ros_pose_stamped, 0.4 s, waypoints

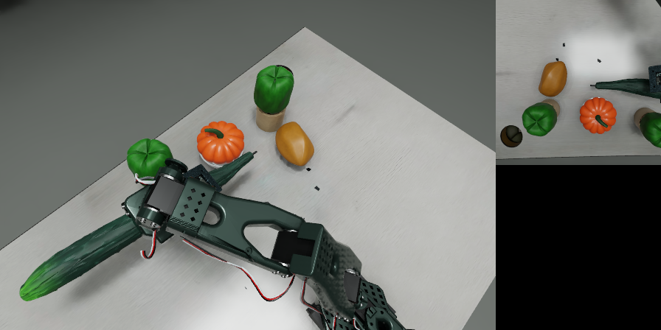R 258 157 129, 29 19 -94, -96 3 -29, 34. Camera 74 139 553, 34 -30 -89, -64 -77 2
pose: {position: {x: 0.2579, y: 0.1565, z: 0.1285}, orientation: {x: -0.694, y: 0.698, z: -0.036, w: 0.172}}
gripper: {position: 0.0343}

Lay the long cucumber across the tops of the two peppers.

pose: {position: {x: 0.2867, y: 0.1229, z: 0.1768}, orientation: {x: -0.710, y: 0.650, z: -0.102, w: 0.249}}
gripper: {position: 0.0307}
